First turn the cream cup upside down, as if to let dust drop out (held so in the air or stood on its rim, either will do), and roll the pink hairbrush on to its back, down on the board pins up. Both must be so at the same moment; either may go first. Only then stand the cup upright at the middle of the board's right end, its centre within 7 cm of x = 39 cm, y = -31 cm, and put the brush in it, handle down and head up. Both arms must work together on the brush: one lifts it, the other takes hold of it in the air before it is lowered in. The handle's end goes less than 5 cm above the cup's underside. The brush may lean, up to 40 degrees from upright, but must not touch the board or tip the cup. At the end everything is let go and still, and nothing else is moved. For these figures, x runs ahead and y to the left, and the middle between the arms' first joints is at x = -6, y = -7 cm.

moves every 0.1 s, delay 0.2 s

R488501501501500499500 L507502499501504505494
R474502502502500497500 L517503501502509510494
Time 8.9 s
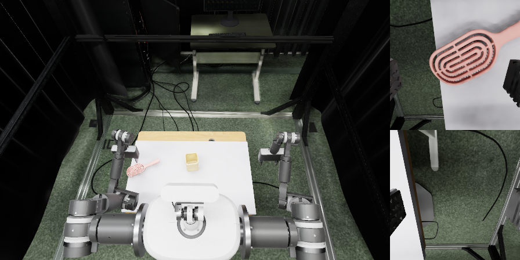C555 R605820407503600498600497501080e613799341 L392819411501600497600499494080e388799346

R454502504505499495500 L530505499504517518491
R438502506508498495500 L540507498506524524492
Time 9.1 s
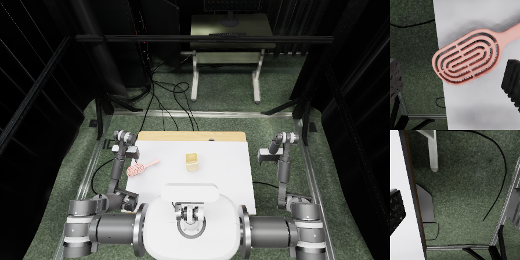C555 R601820407505600499600495500080e610800341 L394820411493600498599507489076e388800345

R429500504510497496500 L545508497507528525490
R428498503511497496500e467502496 L544507497508529524492
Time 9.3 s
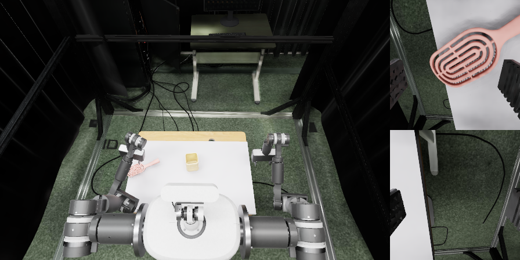C555 R590821409510599505599490499080e603801340 L401821411475597506593526473070e388801345

R427497502512496498500e471501495 L544506497509529523495e504504497
R429495502513495498500 L545505497510530522500e507505494
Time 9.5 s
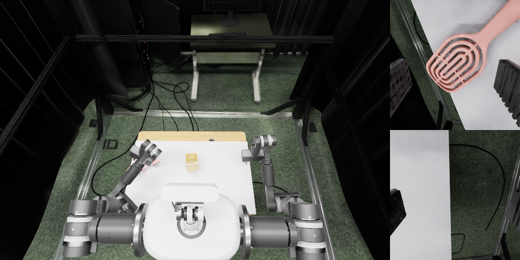C555 R575821410514598514599486499080e596802339 L410822410460590518579544457063e388801344

R429492500513495500500 L544506497511529519500
R427490498514495502500 L540507497511527517500
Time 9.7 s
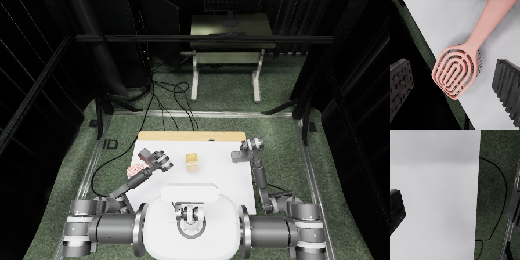C555 R562820411516596524599484499080e590802338 L419823410450579535559560446061e389802344

R428488496515495503500 L523508501507519511500e502510483
R429487495515494504500e481498495 L512511504503511505500
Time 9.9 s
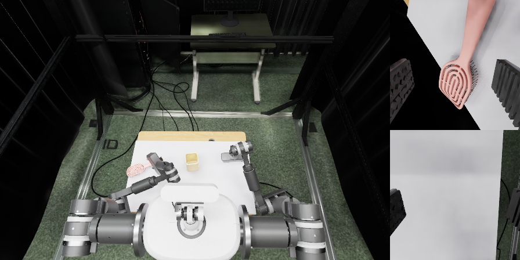C555 R548817412514592536599485500080e583802336 L427823410449568552538572442061e389804342

R430486493514493505500e486497498 L504509503501504502500
R432484492515493505500 L501504502e508508484
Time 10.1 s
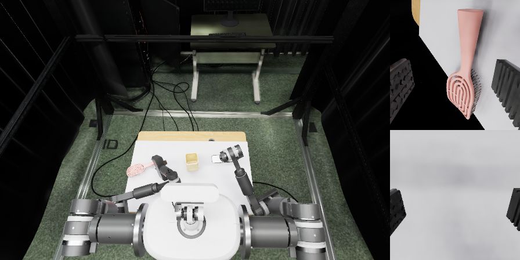C555 R533815411510588546599488501080e578802334 L429826411451565558530575441061e389805339

R433482490515493508500 L502501502e513511479
R434482489514492509500e489497498 L504503498
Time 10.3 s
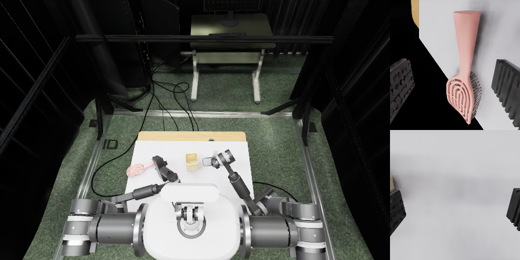C555 R519811411505582557600491504080e575802333 L428826412450563559527576441061e389806337

R449490493510494506500e497495507 L504501499
R466497500507495503500 L503500500e511507484
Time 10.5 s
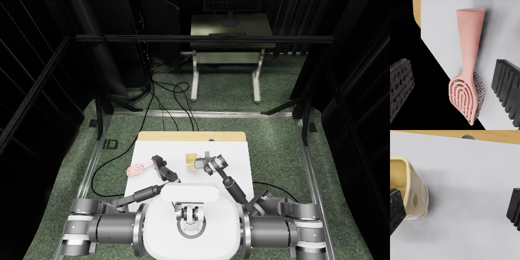C555 R505808409496576565600498509080e572801332 L428827411450564558528576441061e391808334

R482501503504497502500 L503500501e515509479
R494504503 L503503498
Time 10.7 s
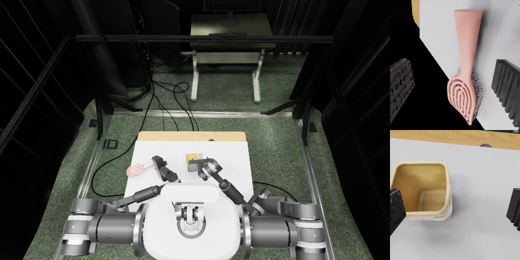C555 R498807409492572569599500512080e572801332 L428826412450563559527576441061e392809332

R497503501e505496511
R497500499e504496511 Le508504489
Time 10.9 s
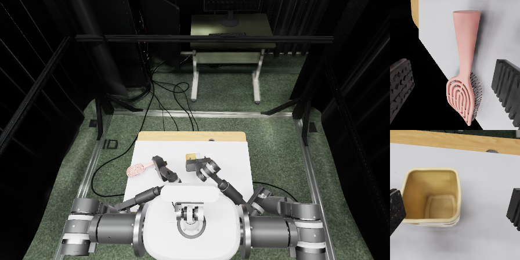C555 R497808410491571570599501512080e572801333 L429827411451565558528575441061e394809330

R498498501 Le508504488
R498499500
